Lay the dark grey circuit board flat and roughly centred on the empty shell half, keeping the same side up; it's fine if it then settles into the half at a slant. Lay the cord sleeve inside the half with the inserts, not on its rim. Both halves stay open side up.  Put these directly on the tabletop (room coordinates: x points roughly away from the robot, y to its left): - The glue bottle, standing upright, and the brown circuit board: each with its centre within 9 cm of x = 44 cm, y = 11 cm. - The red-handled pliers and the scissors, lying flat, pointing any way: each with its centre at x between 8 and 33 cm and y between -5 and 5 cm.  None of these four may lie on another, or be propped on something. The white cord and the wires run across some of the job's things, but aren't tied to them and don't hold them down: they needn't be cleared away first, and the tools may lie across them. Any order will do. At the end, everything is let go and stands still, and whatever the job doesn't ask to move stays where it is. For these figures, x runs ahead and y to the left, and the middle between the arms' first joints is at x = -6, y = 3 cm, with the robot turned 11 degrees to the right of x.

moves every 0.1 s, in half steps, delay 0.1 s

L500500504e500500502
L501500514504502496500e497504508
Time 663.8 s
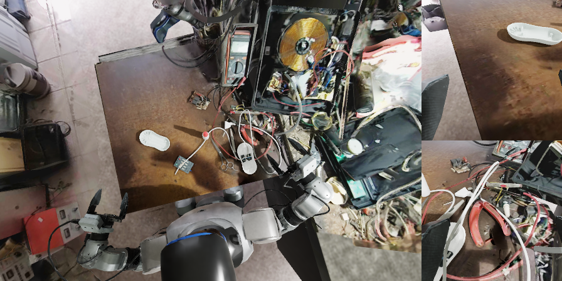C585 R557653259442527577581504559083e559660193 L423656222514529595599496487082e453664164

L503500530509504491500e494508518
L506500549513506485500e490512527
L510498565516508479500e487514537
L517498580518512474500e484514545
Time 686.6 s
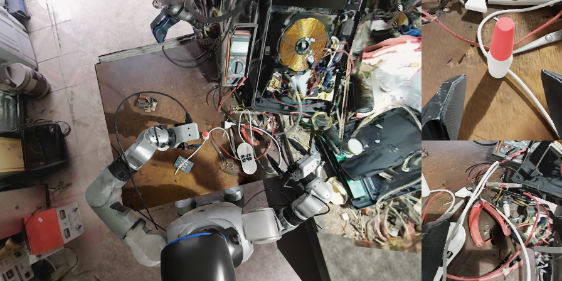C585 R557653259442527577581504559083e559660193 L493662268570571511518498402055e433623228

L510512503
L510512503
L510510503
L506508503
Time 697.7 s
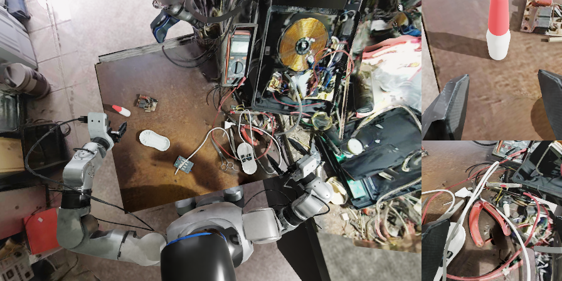C585 R557653259442527577581504559083e559660193 L422661280505572569600501491050e421618205

L512494481
L515494485498512502500
L515494485498520504500
L514496483497522508500
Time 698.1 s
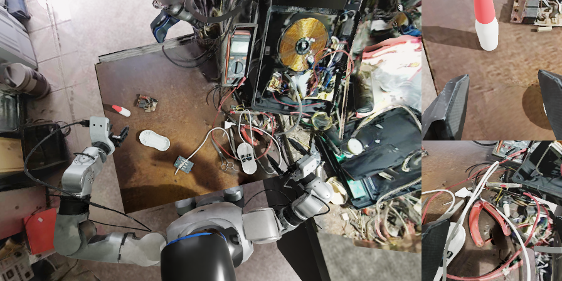C585 R557653259442527577581504559083e559660193 L424660277507573568599501488050e420617202

L510500483495520508500
L511502485495518508500
L511502487495516508500
L509502487497514506500
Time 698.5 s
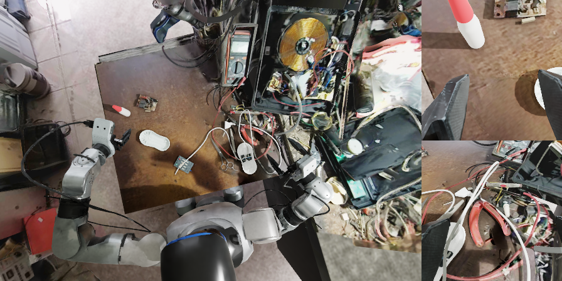C585 R557653259442527577581504559083e559660193 L427659275514575565596504474050e420616201

L507502489497512506500
L507502491498512504500
L509502493498512504500
L507500493498510504500
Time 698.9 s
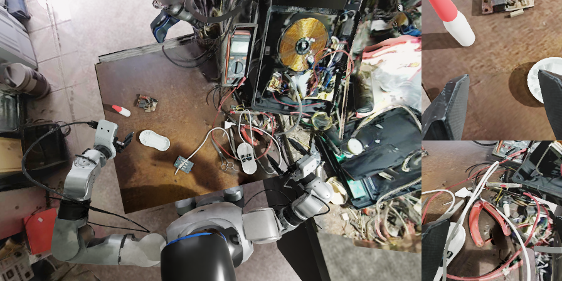C585 R557653259442527577581504559083e559660193 L429660273517576563594506466050e420616200

L503500494500506504500
L503502494500506504500
L503502494498508504500
L507502493498508504500
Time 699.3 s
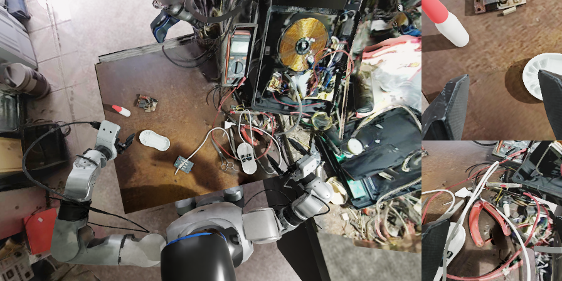C585 R557653259442527577581504559083e559660193 L430659272519577561592508462050e420615200

L507502493498508504500
L509504491498510504500
L505504492498508504500
L505502492498508504500
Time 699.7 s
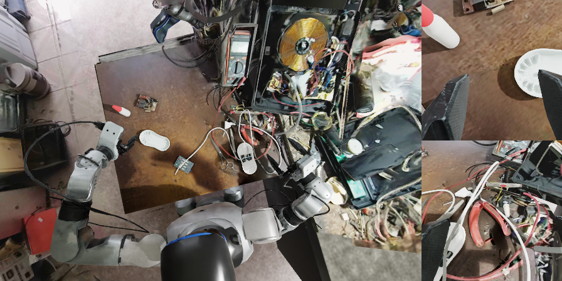C585 R557653259442527577581504559083e559660193 L432660271522578559589508456050e420615200

L505500494500508504500
hold
hold
hold
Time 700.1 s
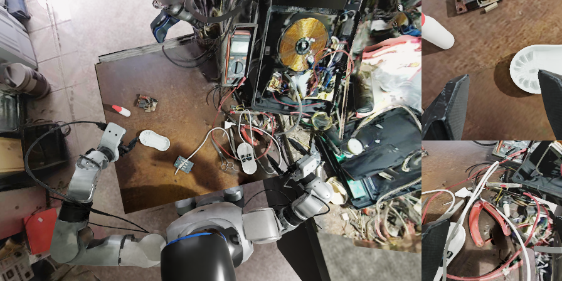C585 R557653259442527577581504559083e559660193 L433660270523578558587509452050e420615200

hold
hold
hold
L512502501498506500500e501500506
L546500502498526502500e503500516
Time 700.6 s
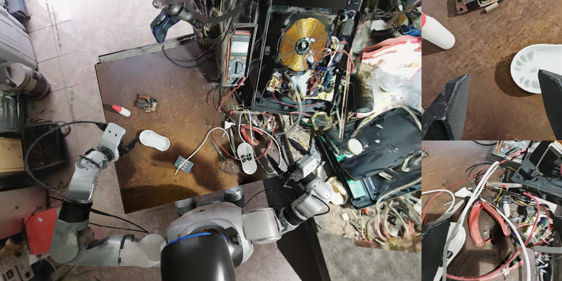C585 R557653259442527577581504559083e559660193 L433660270523578558587510452050e420615200

L592500500497554506500e505496531
L635500490497582512500e510492545
L656504468494602520500e517486554
L652514437489614529500e523480558
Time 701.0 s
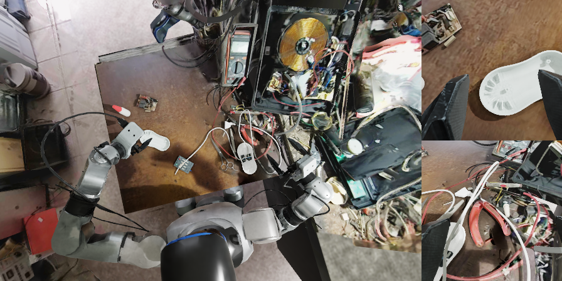C585 R557653259442527577581504559083e559660193 L450659270538580546565513425050e422614205

L634520412486622539500e529474559
L598526394484620547500e533470555
L562528393483610553500e536468549
L525528402483594553500e536470541
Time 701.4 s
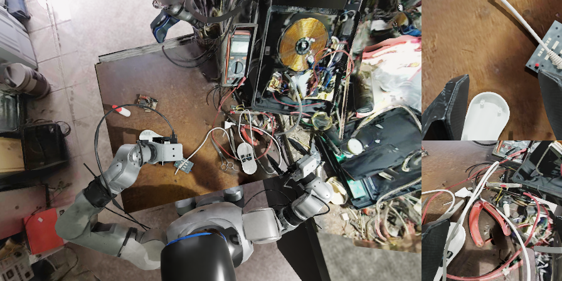C585 R557653259442527577581504559083e559660193 L472660257543590513503513401050e426610215

L501522424488574547500e530474529
L490514451491548533500e520484518
L492508477494522518500e511492509
L495506491497506506500
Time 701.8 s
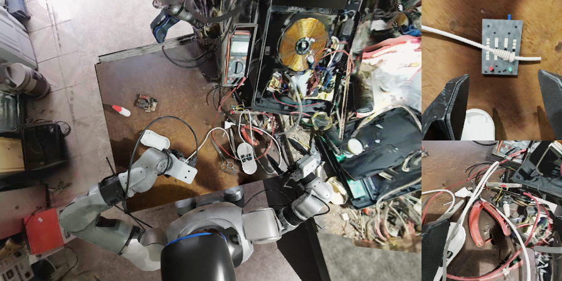C585 R557653259442527577581504559083e559660193 L475663243517598492453501412050e431605220

L498504498
hold
hold
hold
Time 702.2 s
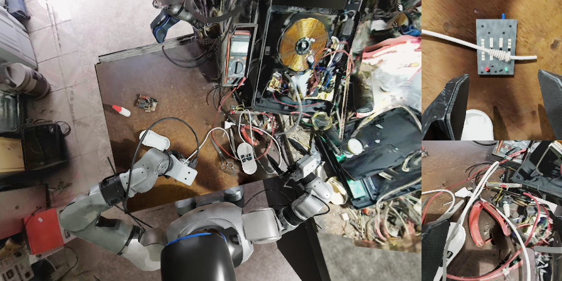C585 R557653259442527577581504559083e559660193 L475663243516598491451500413050e432605221

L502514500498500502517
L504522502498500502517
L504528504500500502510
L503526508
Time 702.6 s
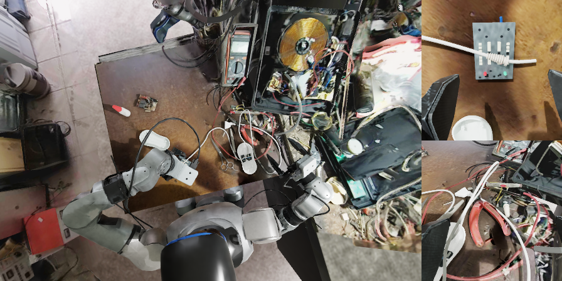C585 R557653259442527577581504559083e559660193 L475665242515598489450498413066e432606222

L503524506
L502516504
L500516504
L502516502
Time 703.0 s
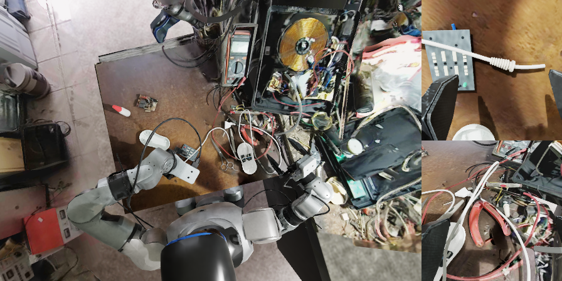C585 R557653259442527577581504559083e559660193 L476669243514598490450498413067e433607224

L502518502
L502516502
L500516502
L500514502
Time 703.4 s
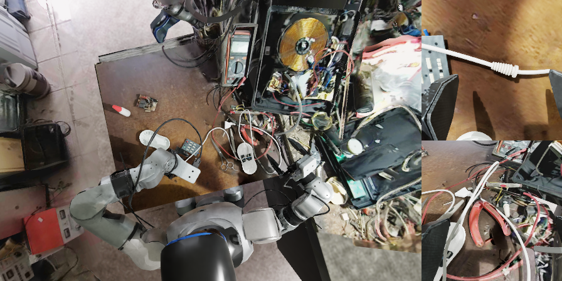C585 R557653259442527577581504559083e559660193 L476672243515598490450498413067e433609225

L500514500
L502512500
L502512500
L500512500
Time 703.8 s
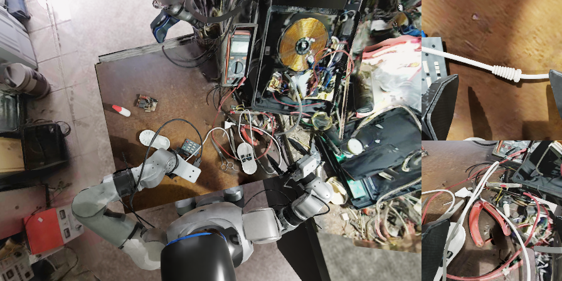C585 R557653259442527577581504559083e559660193 L477673243515598490451498413067e434610225

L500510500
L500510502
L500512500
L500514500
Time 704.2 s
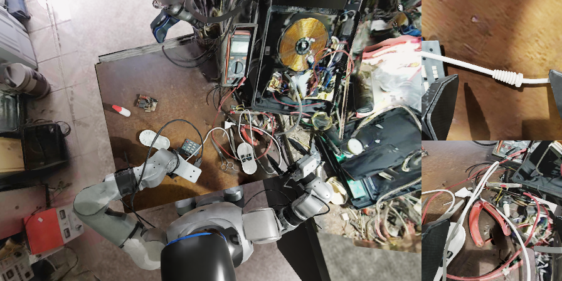C585 R557653259442527577581504559083e559660193 L477675243515598490450498413067e434611226

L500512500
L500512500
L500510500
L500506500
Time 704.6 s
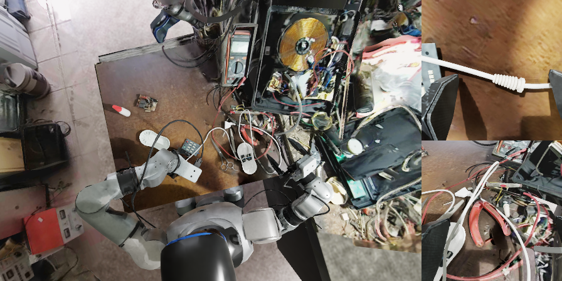C585 R557653259442527577581504559083e559660193 L477677242515598490450498413067e434612227

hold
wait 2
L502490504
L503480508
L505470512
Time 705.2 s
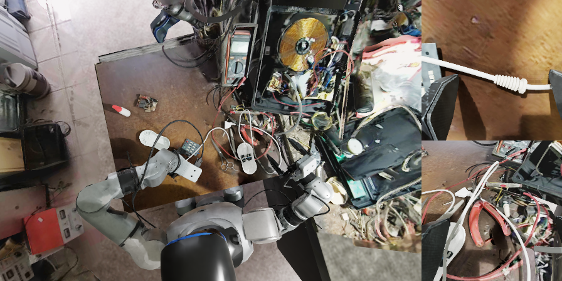C585 R557653259442527577581504559083e559660193 L477677243514599491451499413067e435611227

L509466511
L509466511
L513474517
L514484523
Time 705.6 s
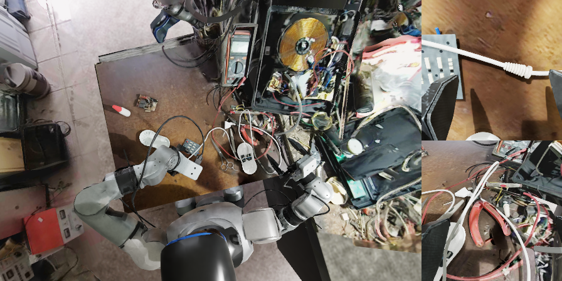C585 R557653259442527577581504559083e559660193 L478672246514599491451499413067e436609227

L517488530
L515488533
L515488535
L513488531
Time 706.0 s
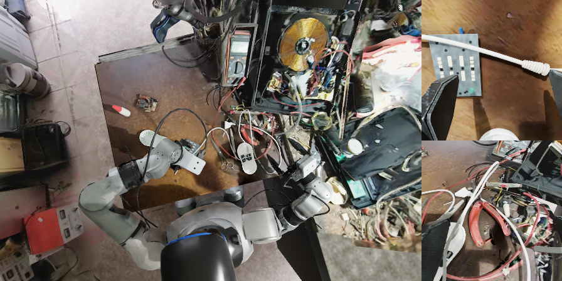C585 R557653259442527577581504559083e559660193 L480670250514599490451498413067e438609229

L513494529
L512500527
L512504525
L510504525
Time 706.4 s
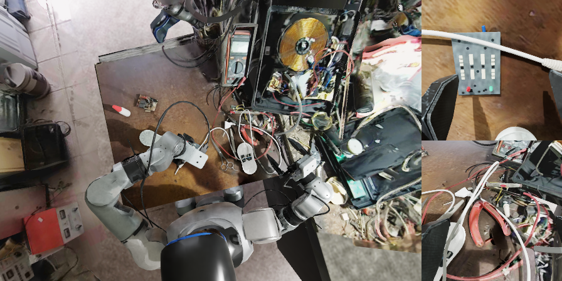C585 R557653259442527577581504559083e559660193 L482671254514599490451498413067e441610232

L510504523
L508504521
L506504519
L505502514
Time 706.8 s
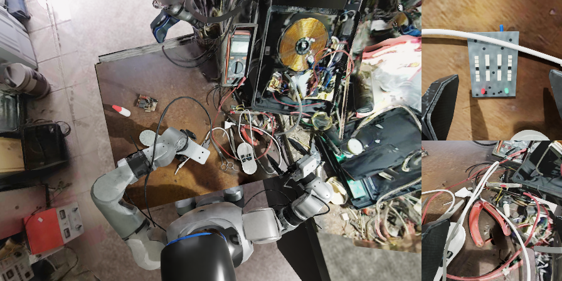C585 R557653259442527577581504559083e559660193 L484672257514598490451498413067e443612233

L503504510
L501506506
L502508504
L502508504
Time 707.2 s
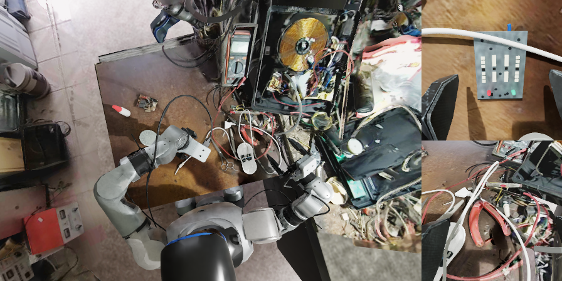C585 R557653259442527577581504559083e559660193 L484673258514598490451498413067e444613234

L502508504
L501508506
L501508506
L501508506
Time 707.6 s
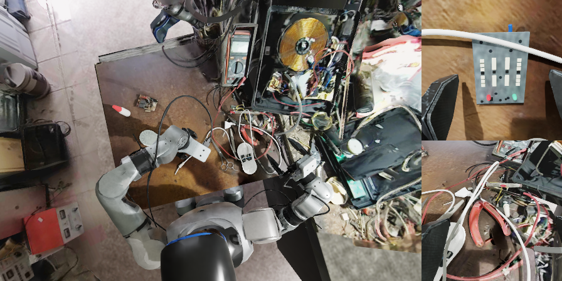C585 R557653259442527577581504559083e559660193 L484675259514598489451498413067e445614235

L502508504
L502508504
L502508504
L502508504
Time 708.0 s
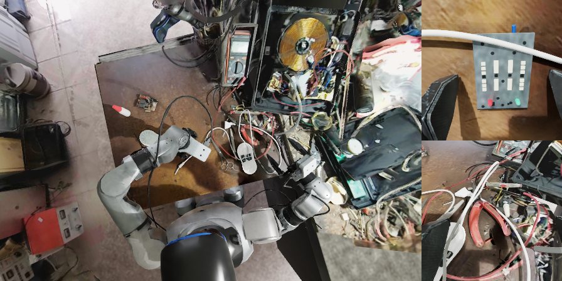C585 R557653259442527577581504559083e559660193 L484677259514598489451498413067e445615235

L500504504
hold
hold
hold
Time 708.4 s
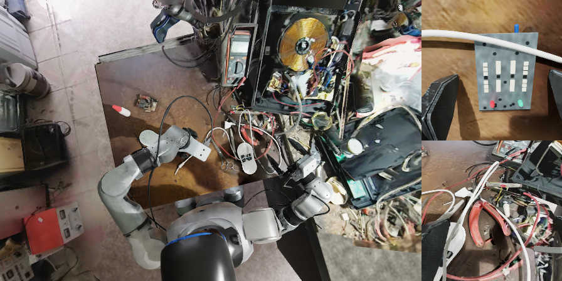C585 R557653259442527577581504559083e559660193 L484677259514598490450498413067e445615235

L500502502500498500494
L500502502500498500494
L500502500498498500488
L498502498498498500488
L498500498498498500488
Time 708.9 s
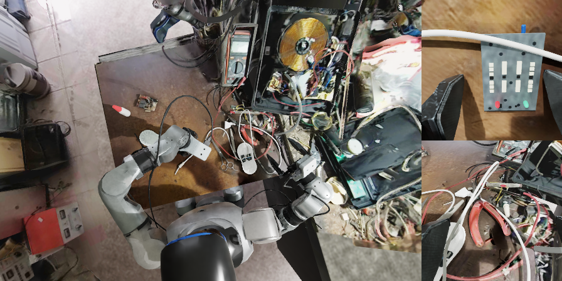C585 R557653259442527577581504559083e559660193 L485678260515598492451500413056e445615235

L496500496498500500488
L496500496498500500488
L498500496498500500488
L498500496498500502488
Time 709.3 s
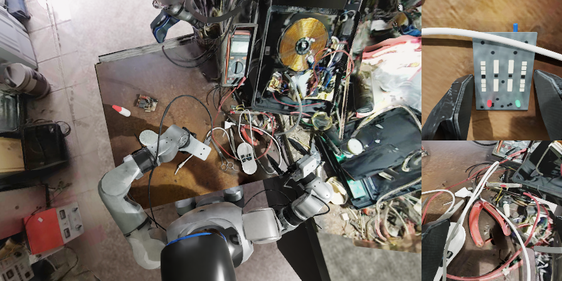C585 R557653259442527577581504559083e559660193 L485678260516598492451500413044e445616235

L498500496498500502494
L498500496498500502494
L496488496498500500494
L496476496498500500504
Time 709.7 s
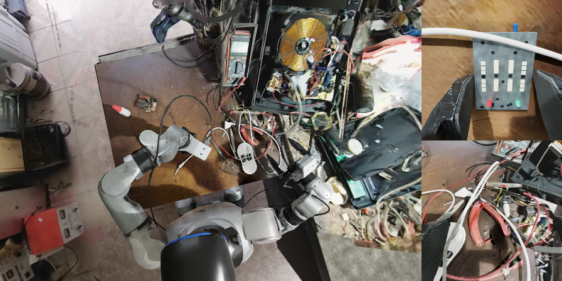C585 R557653259442527577581504559083e559660193 L485678260516598492451500413043e445616235

L496466498
L500460500
L502458500
L502456500
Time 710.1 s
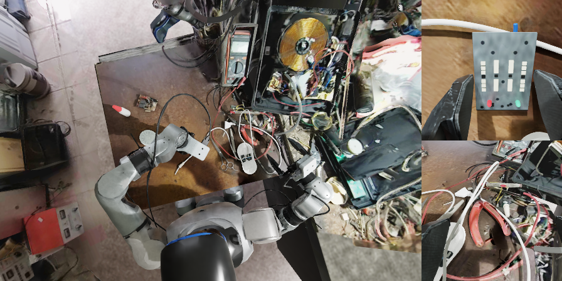C585 R557653259442527577581504559083e559660193 L483674260514599490452498413043e444613234

L504468500
L504480500
L506490501
L506490503
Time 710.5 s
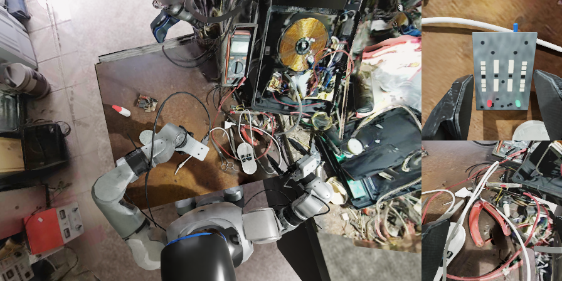C585 R557653259442527577581504559083e559660193 L483670260514599490451498413043e444611234

L506490503
L506490503
L506490503
L506490503
L504492502
L502494502
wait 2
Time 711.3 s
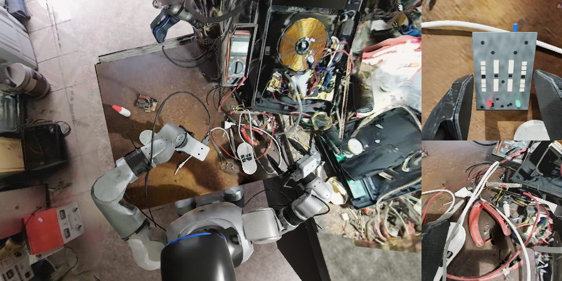C585 R557653259442527577581504559083e559660193 L484669260515598491451499413043e444611233

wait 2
L494498503e498498498
L475500510500496500500e491498493
L450500520498492500500e481498488
L422502523496490500500e474498482
L402500523498488500500e468498475
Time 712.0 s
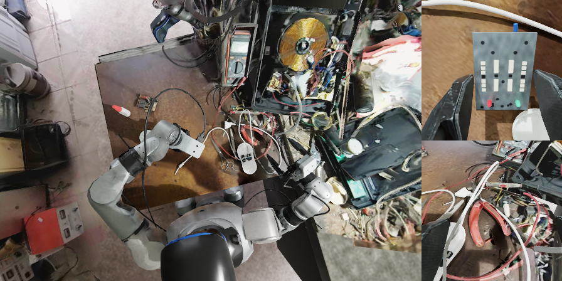C585 R557653259442527577581504559083e559660193 L478668262516598491454500411043e441610232

L390500516498490502500e464498473
L387498510500490502500e466498471
L393498502500492502500e472498473
L410500496500494504500e478498478
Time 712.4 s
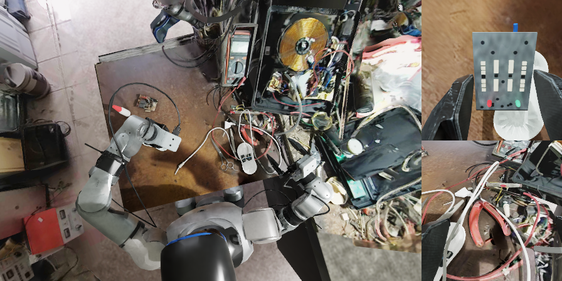C585 R557653259442527577581504559083e559660193 L460667266517598493461500408043e435610227

L440500493e487500487
L472502493e494500495
L488504497
L496504498
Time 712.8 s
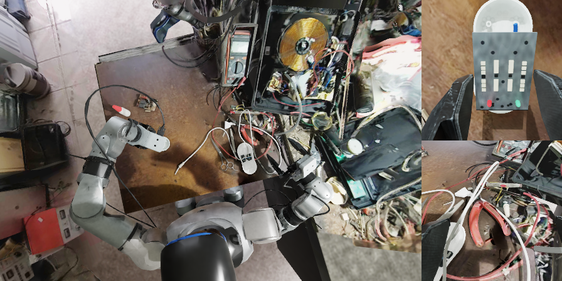C585 R557653259442527577581504559083e559660193 L450667265516598493463500407043e433610224

L496504498
L498504498
L498504498
L498504498
L498504498
L498504498
L498504498
L498504498
L498504498
hold
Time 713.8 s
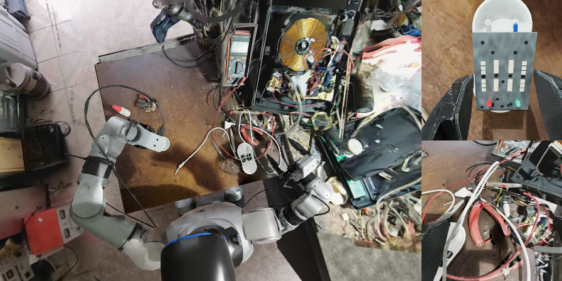C585 R557653259442527577581504559083e559660193 L450667265516598493463500407043e433610224

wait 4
L500504500
L500508500
L500512500
L500514500
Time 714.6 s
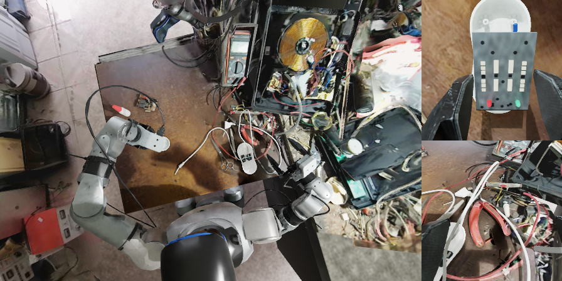C585 R557653259442527577581504559083e559660193 L450668265516598492463499407044e433610224

L500514500
L498514500
L498514500
L498514500
